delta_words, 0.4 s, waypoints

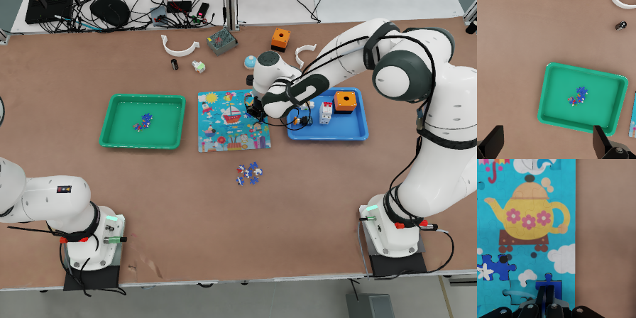R 83 1059 667, 0 100 0, 100 0 6, 6. L -513 570 743, -4 100 0, 99 4 14, 90. Camera 1076, -1 91 41, 100 1 0

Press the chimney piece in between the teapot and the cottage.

R left 3 up 20 near 11 ccw 1 open 14 L right 0
